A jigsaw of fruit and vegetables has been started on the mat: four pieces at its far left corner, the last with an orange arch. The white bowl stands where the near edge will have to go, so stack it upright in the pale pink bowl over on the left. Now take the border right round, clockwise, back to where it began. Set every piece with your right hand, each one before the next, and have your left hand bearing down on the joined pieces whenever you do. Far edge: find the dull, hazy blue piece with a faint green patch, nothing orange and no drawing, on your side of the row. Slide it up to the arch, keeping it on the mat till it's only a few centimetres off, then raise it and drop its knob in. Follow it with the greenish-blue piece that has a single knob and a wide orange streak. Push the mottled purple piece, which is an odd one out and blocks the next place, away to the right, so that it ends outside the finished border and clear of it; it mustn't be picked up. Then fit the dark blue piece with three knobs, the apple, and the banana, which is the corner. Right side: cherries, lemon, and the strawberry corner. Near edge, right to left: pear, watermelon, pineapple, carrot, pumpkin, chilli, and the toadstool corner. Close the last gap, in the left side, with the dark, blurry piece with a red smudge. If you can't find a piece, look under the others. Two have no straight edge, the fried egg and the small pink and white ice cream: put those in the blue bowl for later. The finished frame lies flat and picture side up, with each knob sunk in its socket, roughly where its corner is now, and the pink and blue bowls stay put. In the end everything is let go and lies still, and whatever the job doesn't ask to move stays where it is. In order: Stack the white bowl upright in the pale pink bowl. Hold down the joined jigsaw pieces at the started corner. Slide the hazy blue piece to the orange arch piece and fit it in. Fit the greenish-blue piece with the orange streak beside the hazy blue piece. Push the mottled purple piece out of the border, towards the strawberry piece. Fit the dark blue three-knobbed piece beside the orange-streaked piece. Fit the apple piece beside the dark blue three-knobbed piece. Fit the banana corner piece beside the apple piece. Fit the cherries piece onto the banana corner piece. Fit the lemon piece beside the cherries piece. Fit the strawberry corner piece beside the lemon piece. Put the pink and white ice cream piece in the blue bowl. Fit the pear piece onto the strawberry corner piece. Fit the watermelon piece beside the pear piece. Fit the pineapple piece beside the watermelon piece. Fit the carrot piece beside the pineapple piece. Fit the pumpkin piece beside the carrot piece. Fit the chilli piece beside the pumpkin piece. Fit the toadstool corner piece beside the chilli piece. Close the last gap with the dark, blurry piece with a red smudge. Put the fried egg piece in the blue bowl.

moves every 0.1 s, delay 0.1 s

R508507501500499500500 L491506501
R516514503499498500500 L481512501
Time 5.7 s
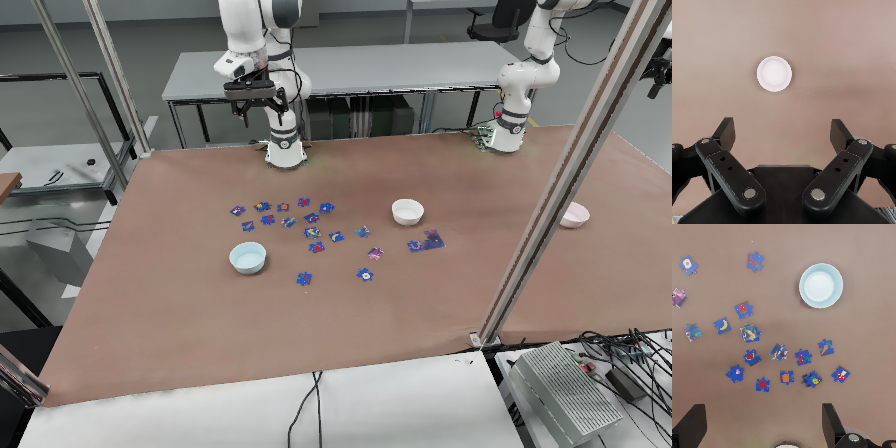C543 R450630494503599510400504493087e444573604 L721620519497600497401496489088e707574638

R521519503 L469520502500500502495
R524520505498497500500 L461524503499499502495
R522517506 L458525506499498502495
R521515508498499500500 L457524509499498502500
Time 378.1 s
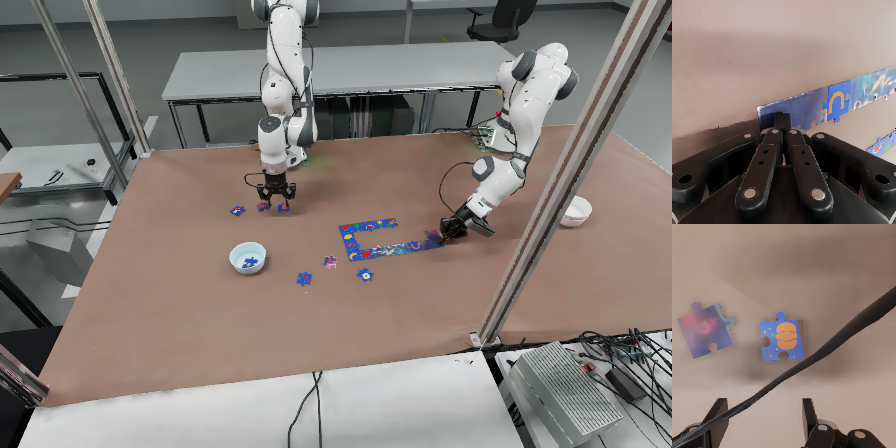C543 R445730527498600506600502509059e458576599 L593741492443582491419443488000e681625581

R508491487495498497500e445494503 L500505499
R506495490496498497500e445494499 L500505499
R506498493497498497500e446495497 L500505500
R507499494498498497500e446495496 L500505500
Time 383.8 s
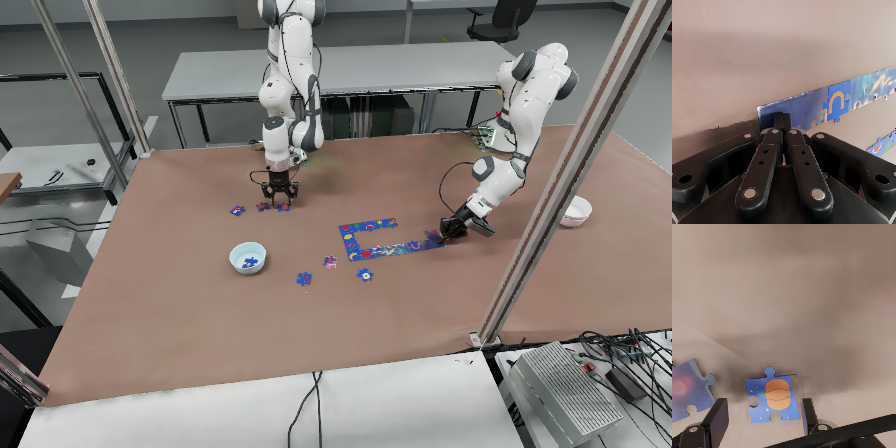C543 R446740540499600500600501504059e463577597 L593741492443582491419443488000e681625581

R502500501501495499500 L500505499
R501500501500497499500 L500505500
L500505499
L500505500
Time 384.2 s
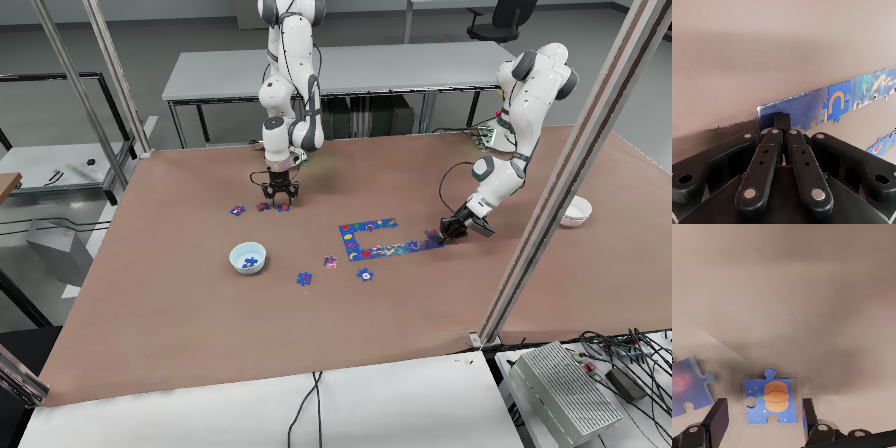C543 R447740540499600500599500511059e463577597 L593741492443582491419443488000e681625581

L500505499
L500505499
L500505500
L500505500
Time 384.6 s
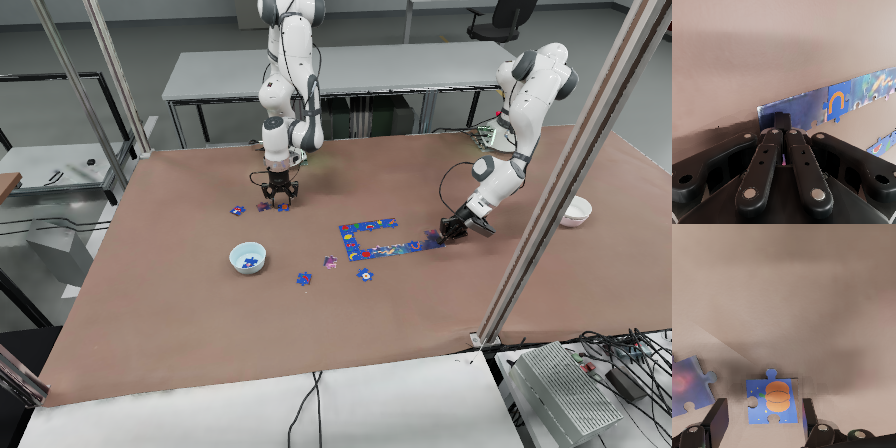C543 R446740540500600500599500511059e463577597 L593741492443582491419443488000e681625581

L500505499
R502500500 L500505499
R502500500 L500505499
R503502500 L500505499
R502504500 L500505499
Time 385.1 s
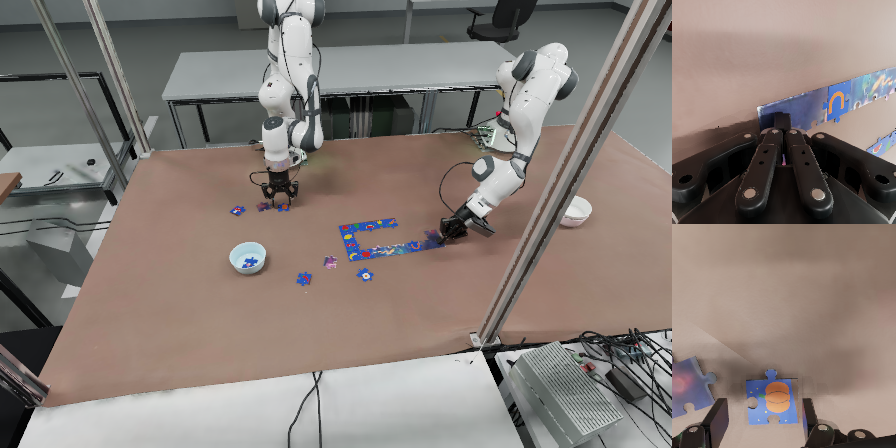C543 R446740540500600500599500510059e463577597 L593741492443582491419443488000e681625581

R502505499500499500500 L500505500
R499506498 L500505500
R497506498 L500505499
R495507499500499503500 L500505499
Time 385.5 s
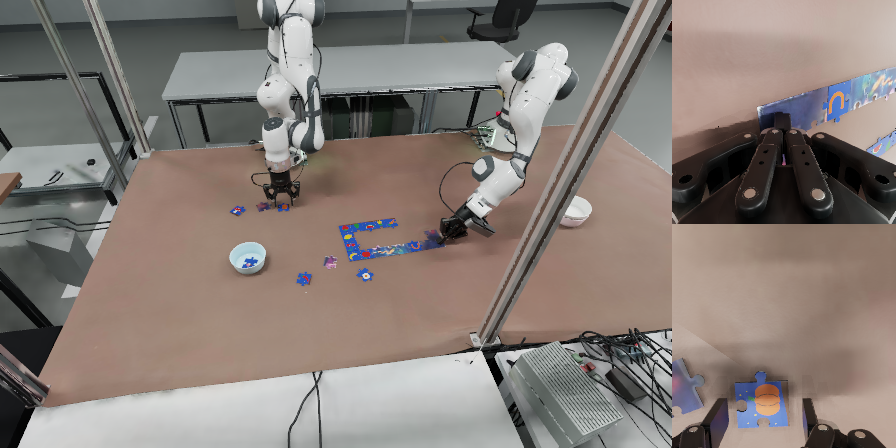C543 R449741541503600500599497511059e463578596 L593741492443582491419443488000e681625581

R494507500501499504500 L500505499
R492507500501499504500 L500505500
R491507500501499505500 L500505499
R490507500501499505500 L500505500
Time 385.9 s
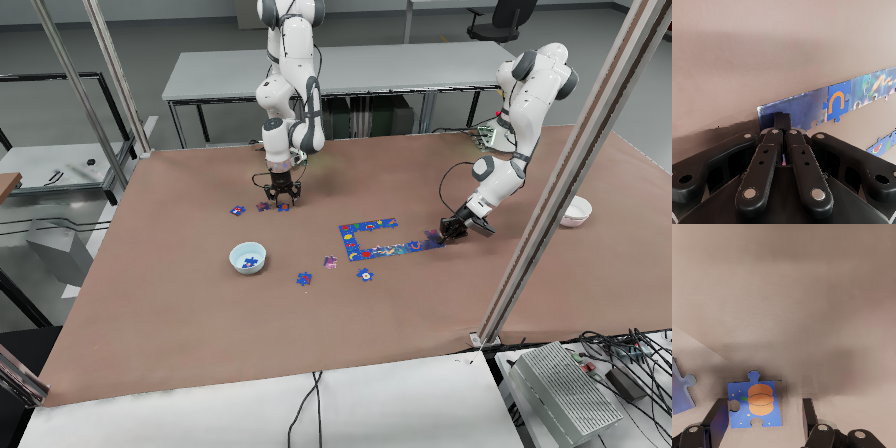C543 R450741540504600499599496511059e463578595 L593741492443582491419443488000e681625581

R489507500501499505500 L500505500
R489507500501499505500 L500505499
R489507500501500505500e523509494 L500505499
R490506500501500505500e522509495 L500505500
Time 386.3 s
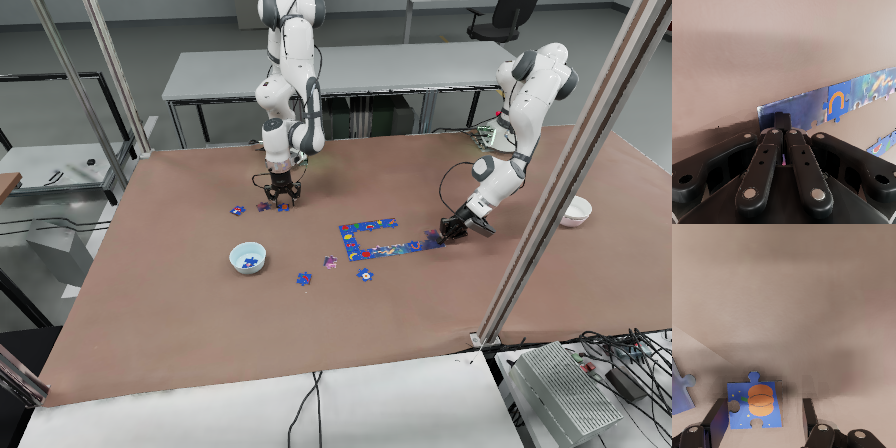C543 R449742540504600499599496512059e464578595 L593741492443582491419443488000e681625581

R493505500501500504500 L500505500
R498503501501499503500 L500505499
R501501501 L500505499
R502500501 L500505499
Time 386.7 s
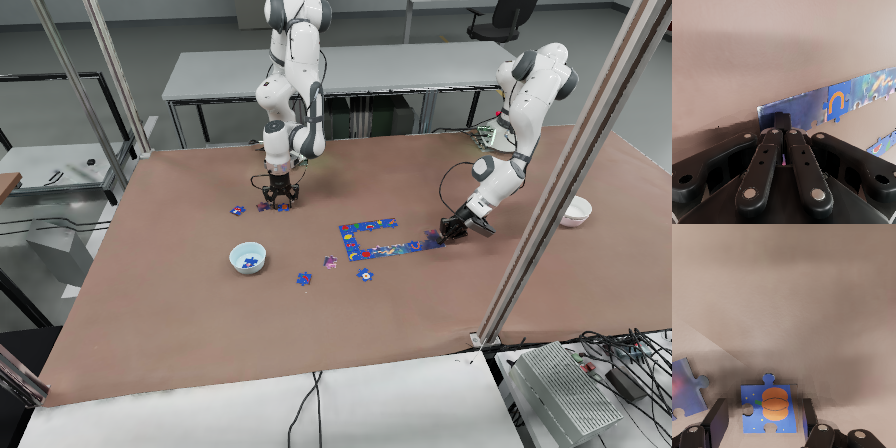C543 R447743540499600500599501512059e469580593 L593741492443582491419443488000e681625581

R502499501 L500505499
R502498501 L500505500
R501498500 L500505500
R502498500 L500505499
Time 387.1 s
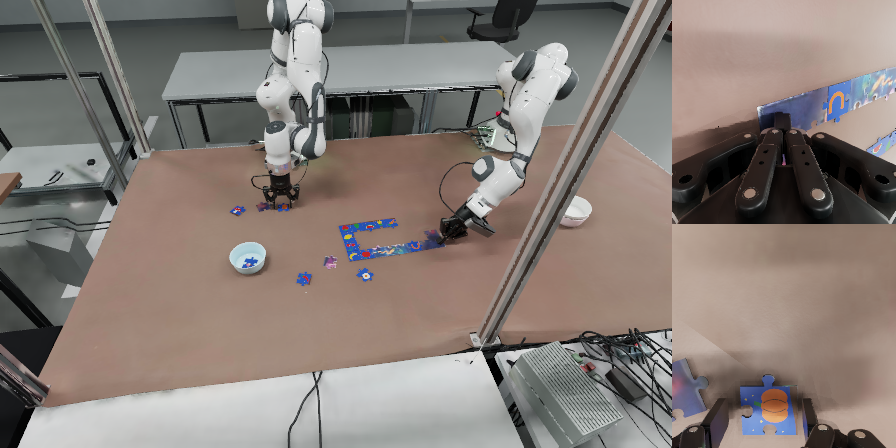C543 R447744540498600500599501513059e471581593 L593741492443582491419443488000e681625581

R503499501 L500505499
R503499501 L500505499
R503499501 L500505499
R503499501 L500505499
R503499501 L500505500
R503499501 L500505500
R503499501 L500505499
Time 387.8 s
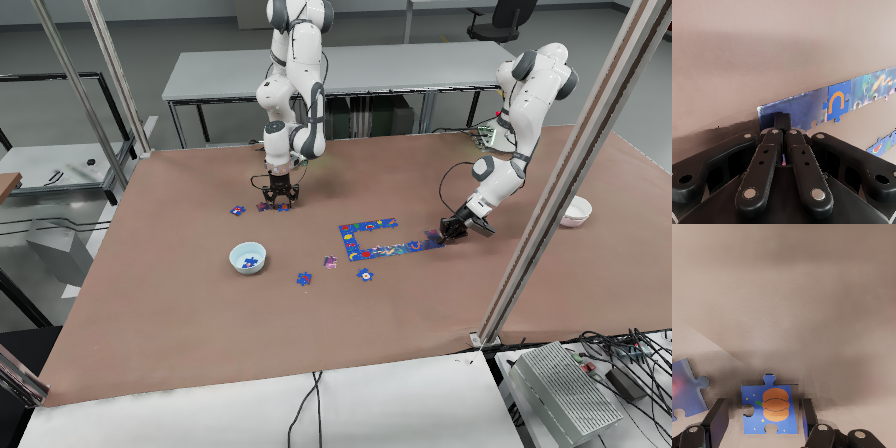C543 R447743540499600500599501512059e470581593 L593741492443582491419443488000e681625581

R502499501 L500505500
L500505500
R499500502 L500505500
R498500503 L500505499
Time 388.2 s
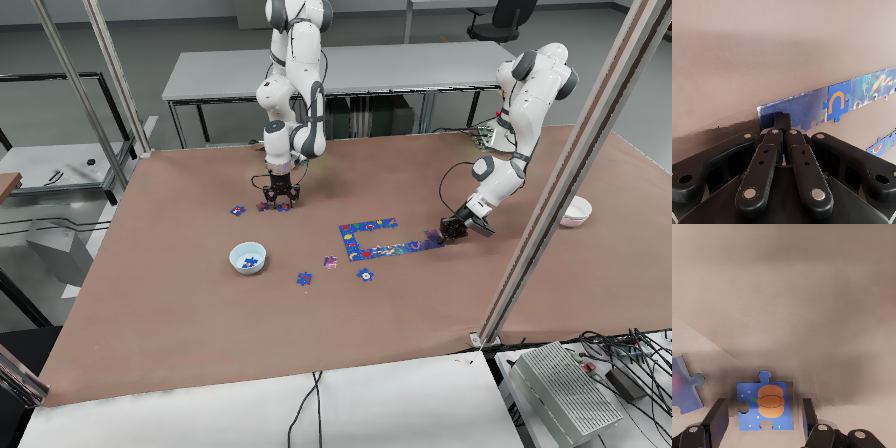C543 R448743540500600500599500512059e470580594 L593741492443582491419443488000e681625581

R498501503 L500505500
R498501503 L500505499
R498500502 L500505499
L500505499
L500505499
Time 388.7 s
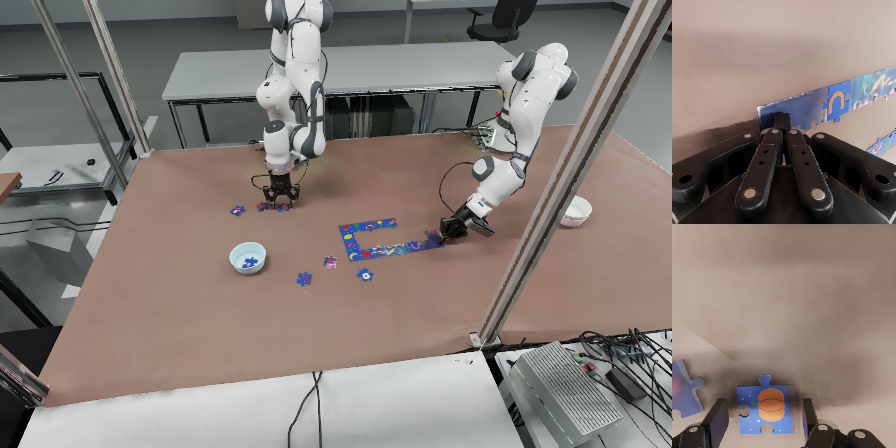C543 R447743540500600500599500512059e470580594 L593741492443582491419443488000e681625581

L500505500
L500505500
R500500499 L500505499
L500505500
R499500499500500500495 L500505499
R499500499500500500495 L500505499
R499500499500500500493 L500505499
L500505500
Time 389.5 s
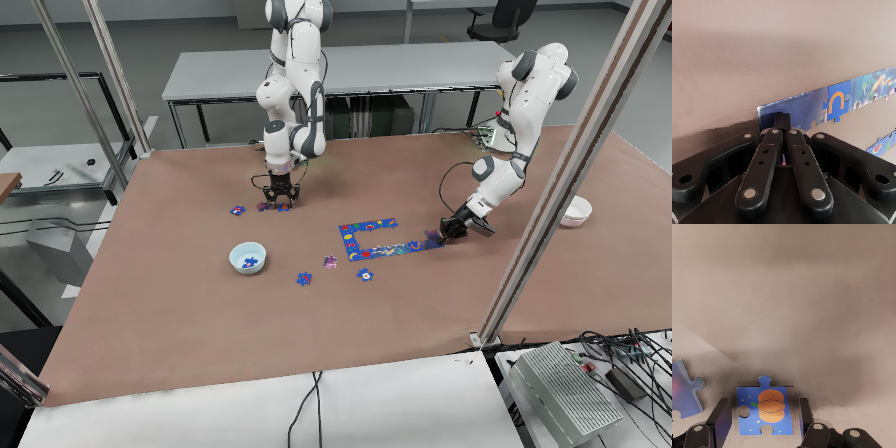C543 R447743541500600500599500512054e470580594 L593741492443582491419443488000e681625581

R499500499500500500495 L500505500
L500505500
R499500499500501500495 L500505499
L500505499
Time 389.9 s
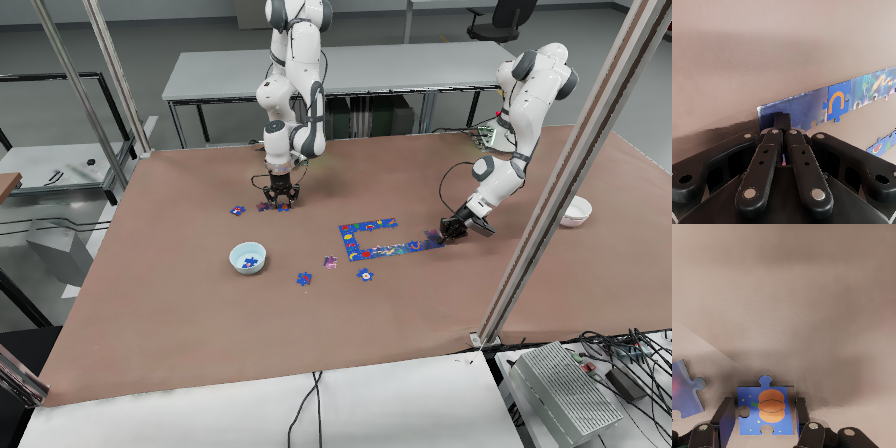C543 R447743541500600500599500513050e469580594 L593741492443582491419443488000e681625581

R500500499500500500495 L500505500
L500505499
R501500499500500500495e506502502 L500505499
Re507502502 L500505499
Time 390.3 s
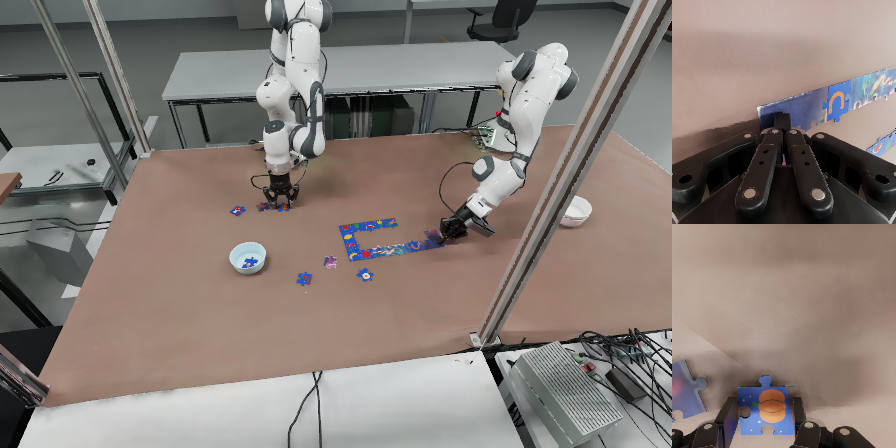C543 R447743540500600500599500512045e469580594 L593741492443582491419443488000e681625581

R501500499500500500489 L500505500
R501500500500500500490 L500505500
R501500500500500500490 L500505500
L500505499
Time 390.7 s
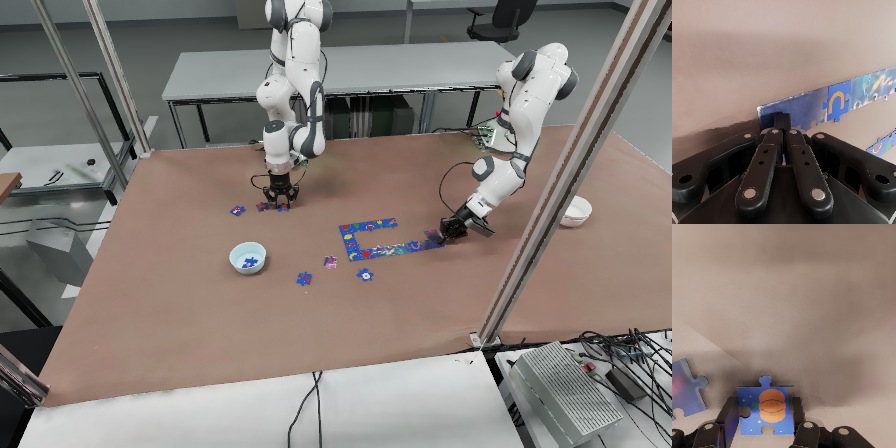C543 R447743540500600500599500512044e469580594 L593741492443582491419443488000e681625581

L500505500
R499502501 L500505499
R498502500 L500505499
R497502500 L500505499
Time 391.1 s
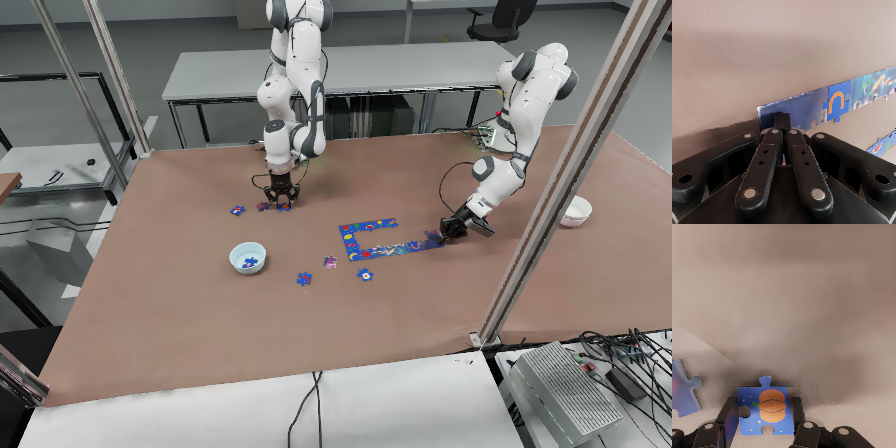C543 R448743540501600500599499512044e470580595 L593741492443582491419443488000e681625581

R496502499 L500505499
R497501499 L500505500
R497501499 L500505500
R499501498 L500505500
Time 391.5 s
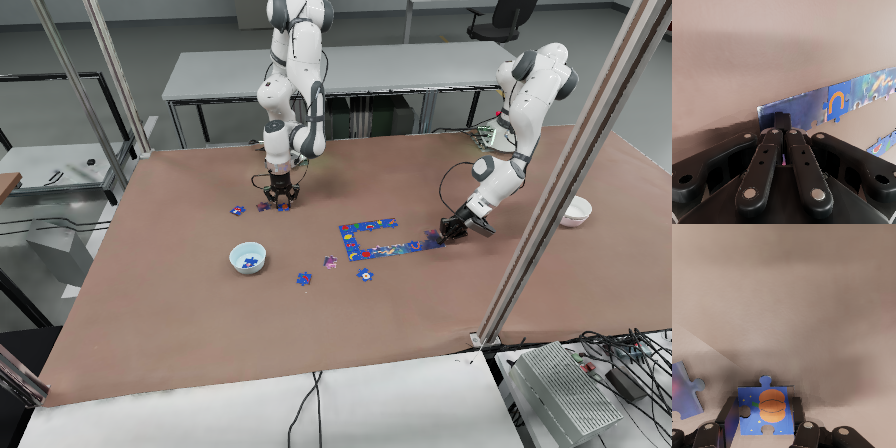C543 R447743541500600500599500512044e470580594 L593741492443582491419443488000e681625581

R500500498 L500505500
R500500498 L500505500
R507490497500498500490 L500505499
R513480496500495500490 L500505499
R528479495500491499490 L500505499
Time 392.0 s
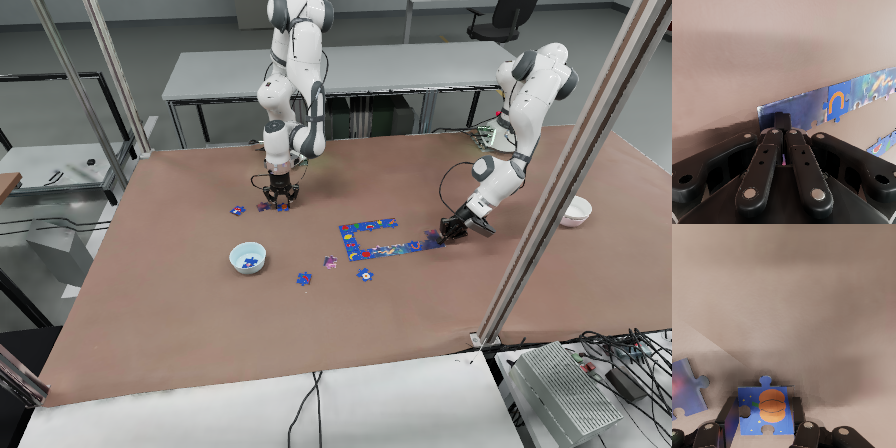C543 R446742539498600500599502515044e471580596 L593741492443582491419443488000e681625581

R547482500500487497490 L500505499
R552490507501487496490 L500505500
R553497509502485496490 L500505499
R550501507502484497490 L500505500
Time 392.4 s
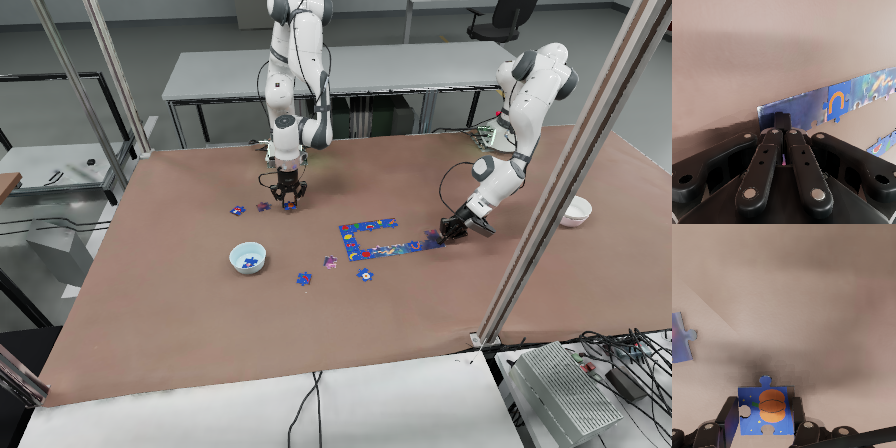C543 R456736535497600499596503528044e470578603 L593741492443582491419443488000e681625581

R545501504502486497490e500499503 L500505499
R548500498501485497490e503501502 L500505499
R549499495501483497490 L500505499
R544499495501483498490 L500505499
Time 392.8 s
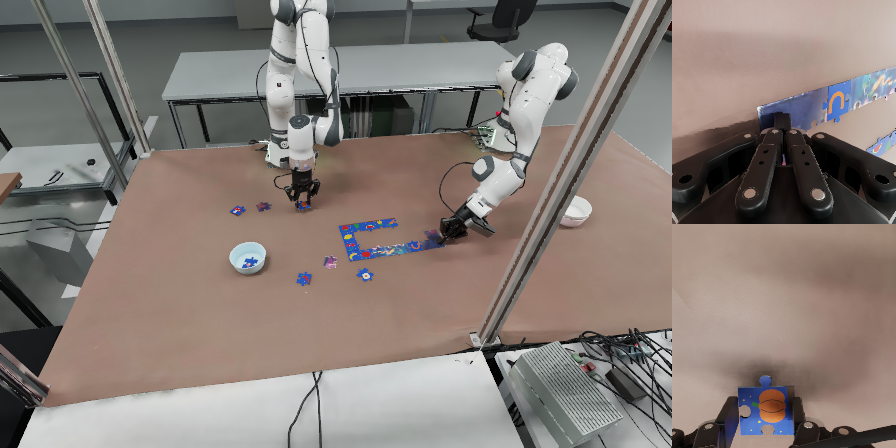C543 R470736536499600500590501543044e472578605 L593741492443582491419443488000e681625581

R543500494501483499490 L500505499
R542501493500482500490 L500505499
R537501492500483501490 L500505499
R538502492500483501490 L500505500
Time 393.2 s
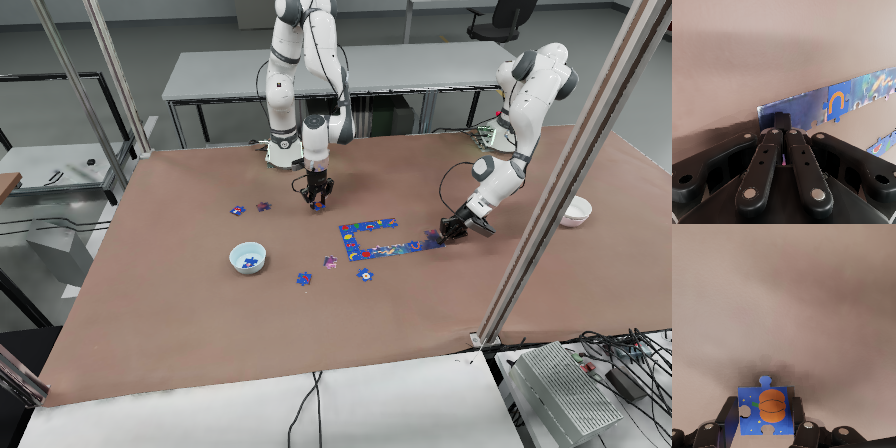C543 R484736535501600500581500559044e475579606 L593741492443582491419443488000e681625581

R539502491501482501490 L500505499
R536502491501484501490 L500505499
R538501489501483501490 L500505499
R540501489500482501490 L500505500
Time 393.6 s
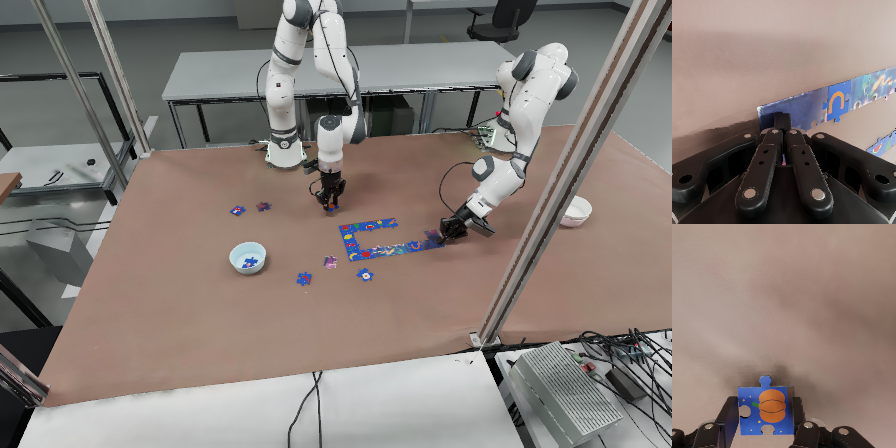C543 R497736533501600500569500572044e481582607 L593741492443582491419443488000e681625581

R537501490500483501490 L500505499
R539501490500483501490 L500505499
R540501489501482501490 L500505499
R537501489501483501490 L500505500
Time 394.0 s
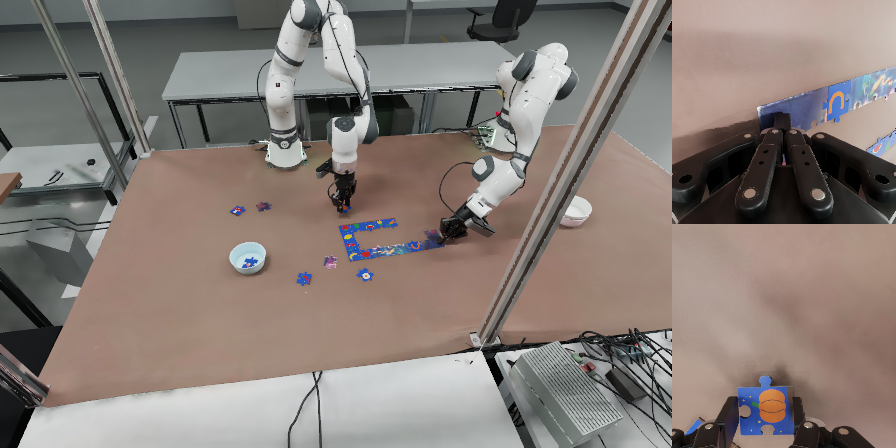C543 R510736531501600500555500583044e486585608 L593741492443582491419443488000e681625581

R538501488500483501490 L500505499
R540501487500482502490e511510489 L500505500
R537501488500483502490e509509488 L500505499
R540500488500483501490 L500505499
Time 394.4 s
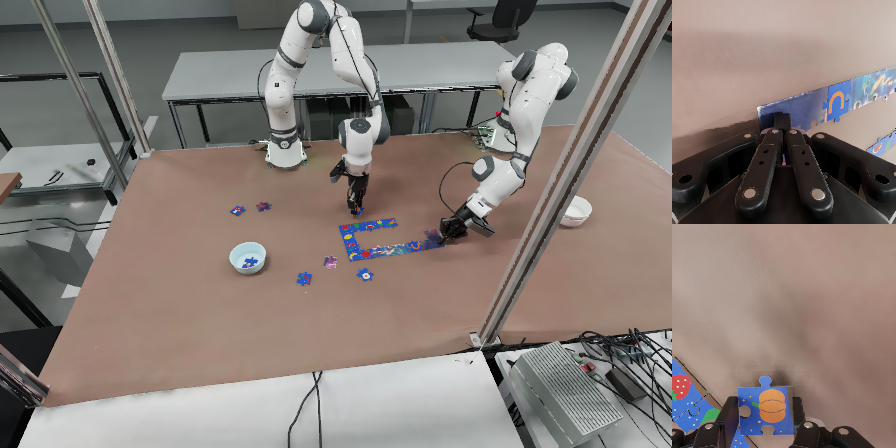C543 R522737529500600500539500592044e491588607 L593741492443582491419443488000e681625581

R541499487500482501490 L500505499
R538499488500483501490 L500505500
R540499488500483501490 L500505499
R542500487500482501490 L500505500
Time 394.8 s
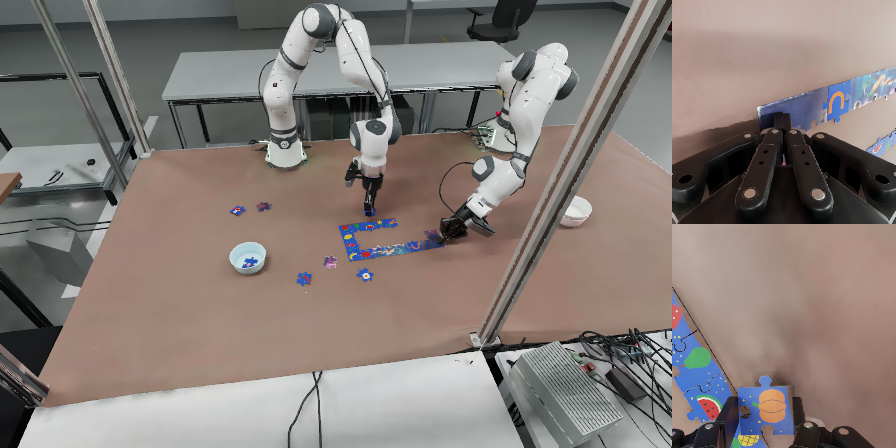C543 R533737527500600500525500597044e494591606 L593741492443582491419443488000e681625581

R539499487500483501490 L500505500
R541500486500483501490 L500505500
R539501486500483501490 L500505499
R537502486500484501490 L500505499
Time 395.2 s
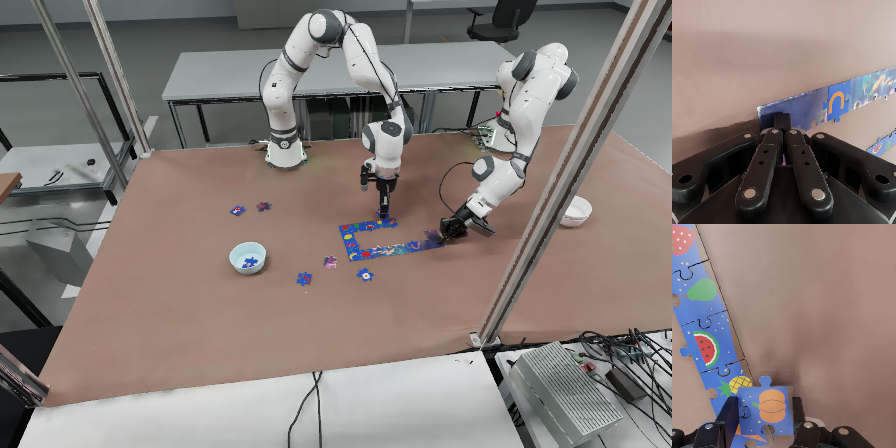C543 R547737525500600500505500600044e499596604 L593741492443582491419443488000e681625581

R525501488500489501490 L500505499
R521502489499491501490 L500505499
R517502490499492501490 L500505499
R517501491500492501490 L500505500
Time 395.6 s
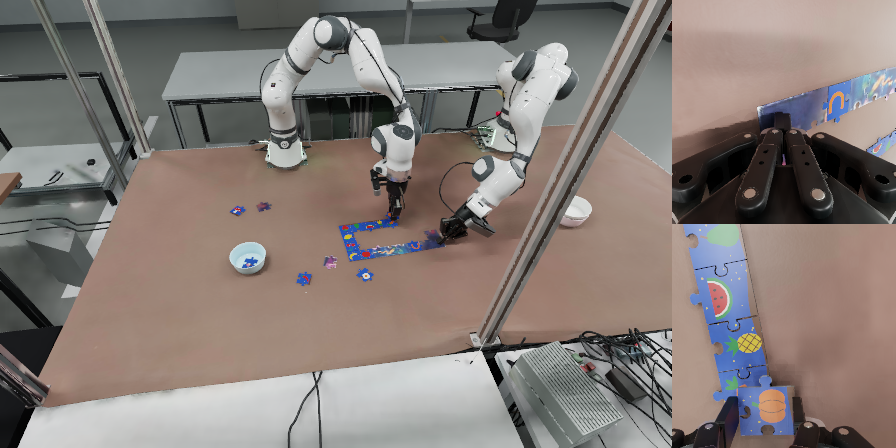C543 R555739524500600500493500600044e503600603 L593741492443582491419443488000e681625581

R516500492500493500490 L500505500
R514499491500494500490 L500505500
R510498492500496500490 L500505499
R508498493500497501490 L500505500
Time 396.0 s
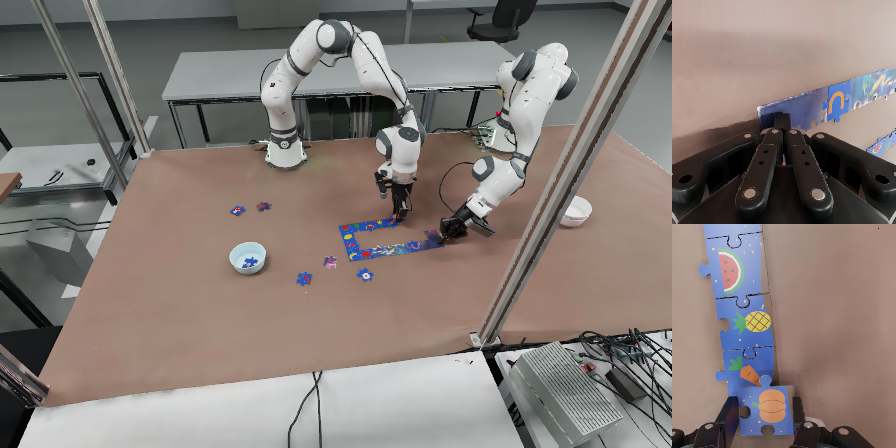C543 R560740523500600500486500599044e505603602 L593741492443582491419443488000e681625581

R509498493500497501490 L500505499
R510498493499496501490 L500505499
R511498493499496500490e497502488 L500505500
R508498493499497500490e496500488 L500505499
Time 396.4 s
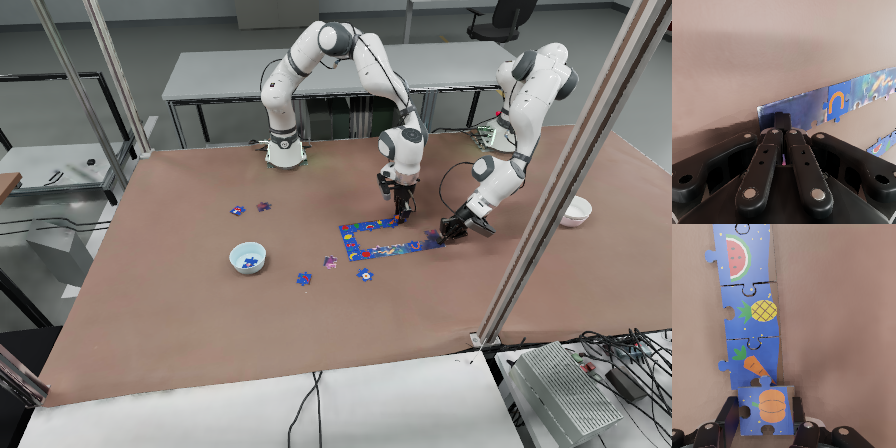C543 R562741523500600500483500599044e506604601 L593741492443582491419443488000e681625581

R505497493 L500505499
R503495492 L500505499
R502494493 L500505499
R503494494 L500505500
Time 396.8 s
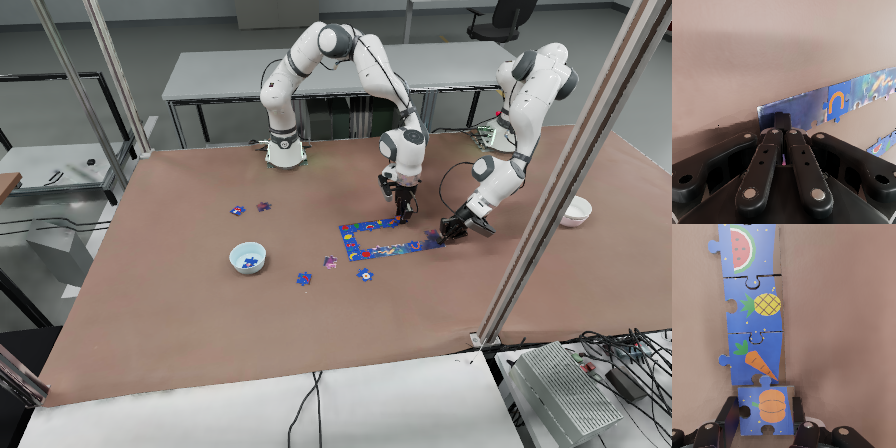C543 R563741522499600501481499598044e506605599 L593741492443582491419443488000e681625581

R503495495 L500505500
R502495497 L500505499
R501496499 L500505499
R501496501 L500505499
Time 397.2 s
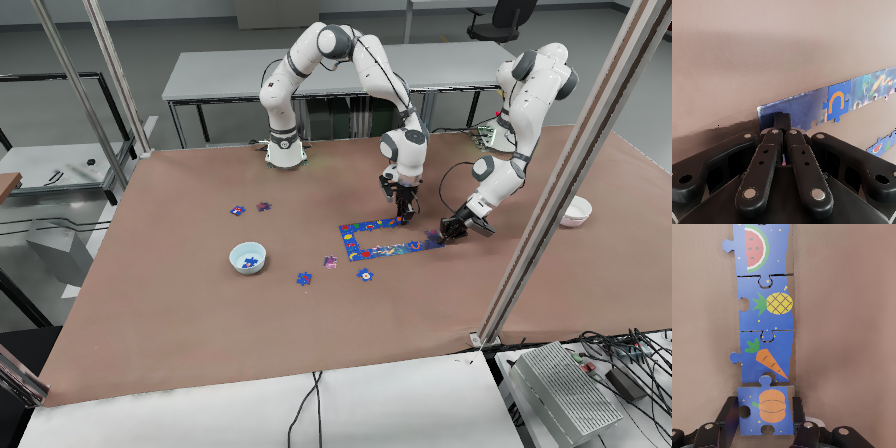C543 R563741520499600500480500598044e505605598 L593741492443582491419443488000e681625581

R500497503 L500505499
R500497503 L500505499
R498498502 L500505500
R497500502 L500505499
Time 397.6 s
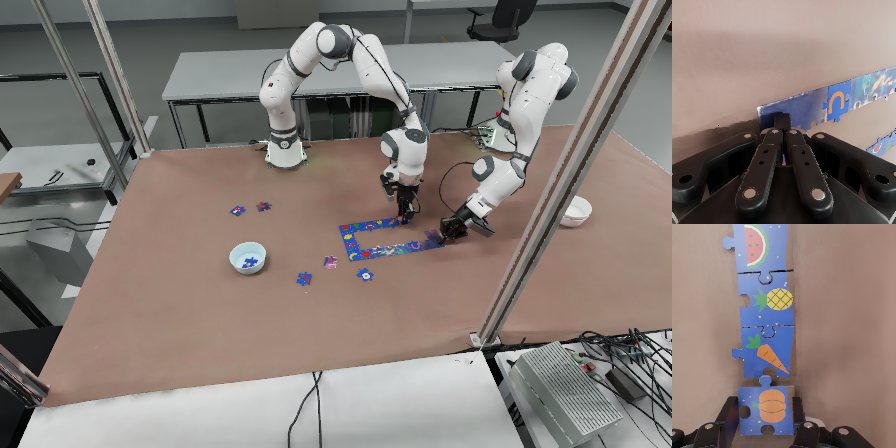C543 R564740520500600500481500598044e505604598 L593741492443582491419443488000e681625581

R497501502 L500505499
R496501502 L500505500
R497501502 L500505499
R498500502 L500505500
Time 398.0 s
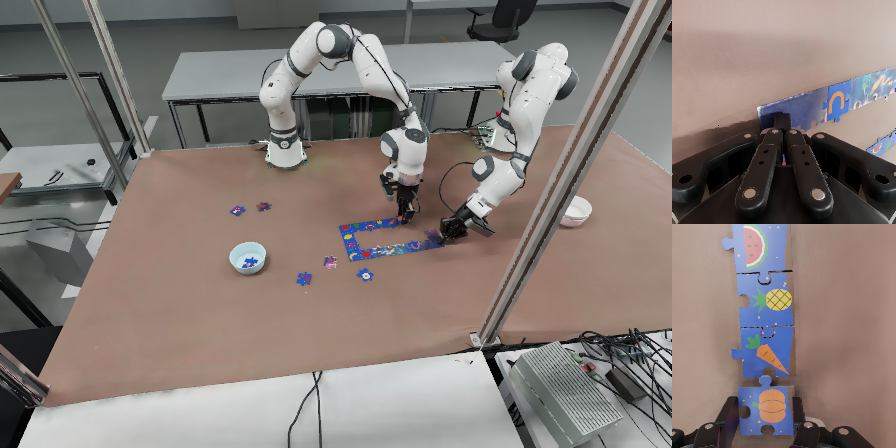C543 R564740521500600500481500598044e505604598 L593741492443582491419443488000e681625581

L500505500
L500505499
L500505500
L500505500
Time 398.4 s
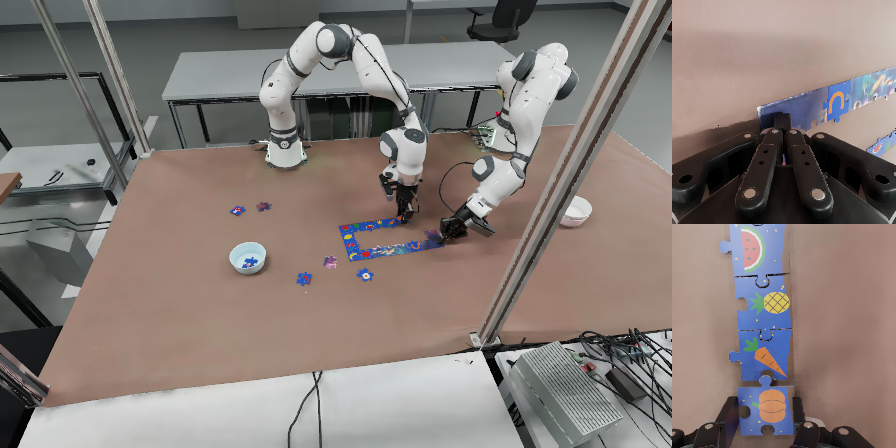C543 R564740521500600500481500598044e505604598 L593741492443582491419443488000e681625581

L500505499
L500505499
R500502500 L500505500
R500504500 L500505499
R500506500 L500505499
R500508499 L500505500
R500507499 L500505500
R500506498 L500505500
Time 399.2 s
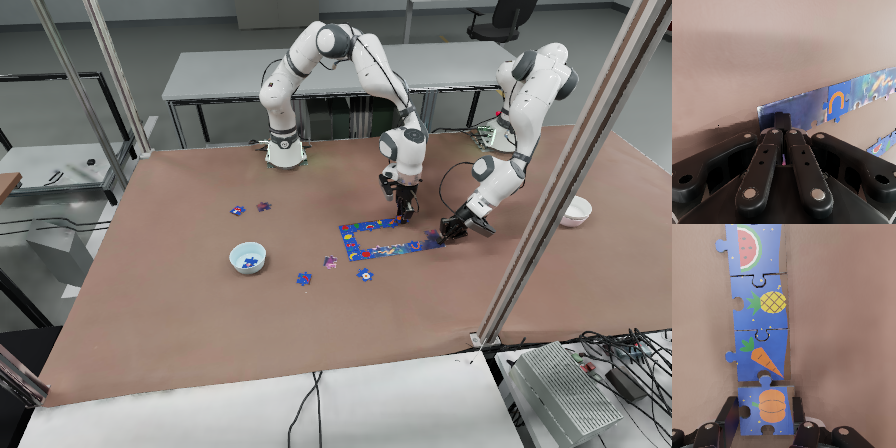C543 R563741522500600500481500598044e505604598 L593741492443582491419443488000e681625581

R501505497 L500505499
R501505497 L500505499
R501504497 L500505500
R501504497 L500505499
R501504497 L500505500
R501504497 L500505499
R502503497 L500505500
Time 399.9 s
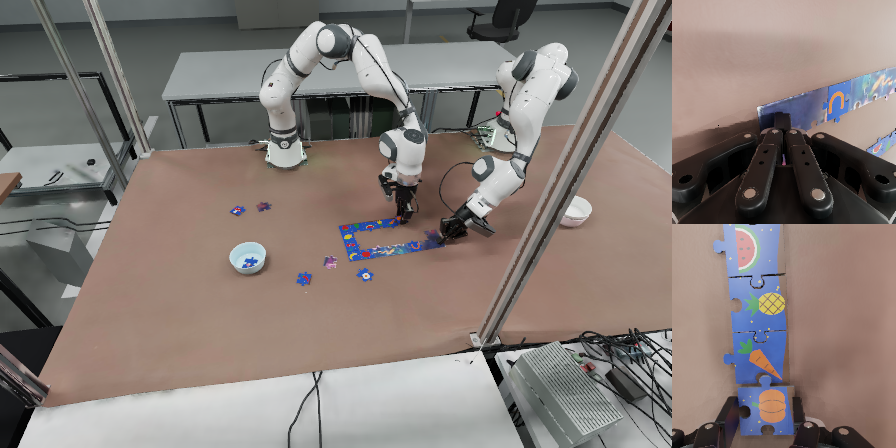C543 R563741522499600500481500598044e505604598 L593741492443582491419443488000e681625581

R502502497 L500505499
R503501498 L500505499
R503500498 L500505499
R504499498 L500505499
